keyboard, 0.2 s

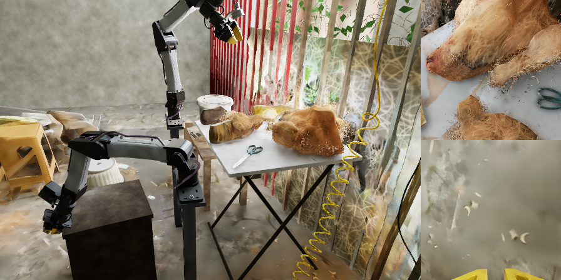R -624 806 921, -57 82 9, 79 50 36, 9. L 110 111 1276, 73 65 -23, -33 4 -94, 94. Camera 1191, 0 40 91, 100 -1 0

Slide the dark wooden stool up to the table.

R> d16 f2 s3 i1 q2 l2
